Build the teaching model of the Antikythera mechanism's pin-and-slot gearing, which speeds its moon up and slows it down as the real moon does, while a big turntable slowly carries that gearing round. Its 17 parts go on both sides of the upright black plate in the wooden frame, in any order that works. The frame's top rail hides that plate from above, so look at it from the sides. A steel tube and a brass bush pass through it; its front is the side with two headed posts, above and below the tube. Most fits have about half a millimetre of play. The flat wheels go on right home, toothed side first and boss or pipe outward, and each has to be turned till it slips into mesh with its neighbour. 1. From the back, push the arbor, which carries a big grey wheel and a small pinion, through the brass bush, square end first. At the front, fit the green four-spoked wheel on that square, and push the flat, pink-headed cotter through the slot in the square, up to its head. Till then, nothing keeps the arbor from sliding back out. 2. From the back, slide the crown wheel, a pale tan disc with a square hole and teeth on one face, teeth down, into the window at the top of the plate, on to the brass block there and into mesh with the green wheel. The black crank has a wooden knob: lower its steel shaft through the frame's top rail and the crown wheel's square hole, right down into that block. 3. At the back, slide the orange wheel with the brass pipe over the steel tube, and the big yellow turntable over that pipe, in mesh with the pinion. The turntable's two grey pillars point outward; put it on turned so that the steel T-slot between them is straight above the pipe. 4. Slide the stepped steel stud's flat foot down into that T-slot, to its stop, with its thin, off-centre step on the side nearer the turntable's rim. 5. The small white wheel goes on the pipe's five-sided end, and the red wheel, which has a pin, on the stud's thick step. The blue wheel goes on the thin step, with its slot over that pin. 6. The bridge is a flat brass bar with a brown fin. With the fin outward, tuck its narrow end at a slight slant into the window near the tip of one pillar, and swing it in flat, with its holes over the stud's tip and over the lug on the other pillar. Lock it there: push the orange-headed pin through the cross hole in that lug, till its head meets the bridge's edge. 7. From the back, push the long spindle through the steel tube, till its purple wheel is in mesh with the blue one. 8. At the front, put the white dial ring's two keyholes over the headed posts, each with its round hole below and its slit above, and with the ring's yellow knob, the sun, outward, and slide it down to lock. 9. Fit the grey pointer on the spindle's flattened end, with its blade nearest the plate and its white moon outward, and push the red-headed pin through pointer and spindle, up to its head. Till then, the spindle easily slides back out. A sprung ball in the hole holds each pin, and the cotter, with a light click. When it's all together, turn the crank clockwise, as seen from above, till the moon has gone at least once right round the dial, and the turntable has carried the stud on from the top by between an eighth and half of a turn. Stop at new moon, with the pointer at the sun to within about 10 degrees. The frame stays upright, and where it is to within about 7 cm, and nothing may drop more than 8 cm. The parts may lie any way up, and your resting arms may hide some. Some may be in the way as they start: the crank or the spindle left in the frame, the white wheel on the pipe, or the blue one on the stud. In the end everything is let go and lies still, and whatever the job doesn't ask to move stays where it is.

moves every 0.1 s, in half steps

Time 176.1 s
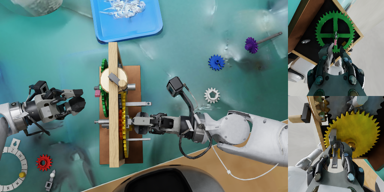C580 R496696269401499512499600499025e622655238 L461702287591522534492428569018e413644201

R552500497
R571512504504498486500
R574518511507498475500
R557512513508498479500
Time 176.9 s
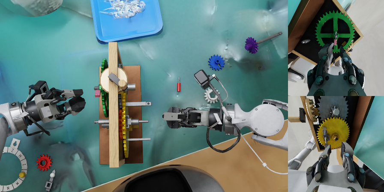C580 R518703274406532509532594508037e636639240 L461702287591522534492428569018e413644201

R548516523514494462513
R547516525514494462500
R545516524512494464500
R545516524512494464500e511478499
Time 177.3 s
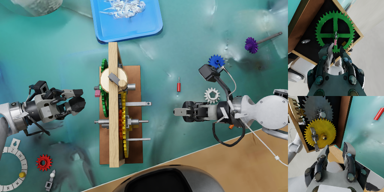C580 R528708278417556509556581517044e639632242 L461702287591522534492428569018e413644201

R545514526512494464500
R544516522512496464500
R544518522512496464500
R544514522512494464500
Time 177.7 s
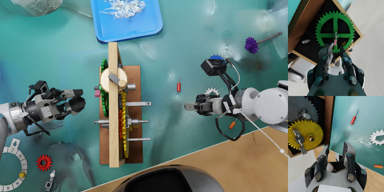C580 R537712283435575512575561525044e640629242 L461702287591522534492428569018e413644201

R544516520512494464500
R542516521512494464500
R542518519512494464500
R538516520512494464500
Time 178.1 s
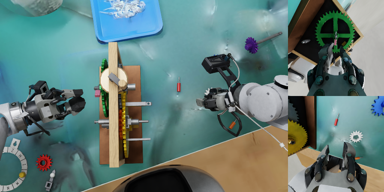C580 R548717288458589517588535532044e639629245 L461702287591522534492428569018e413644201

R539518518510494463500
R536518520509494465500
R534522519511494468500
R529522516509496473500
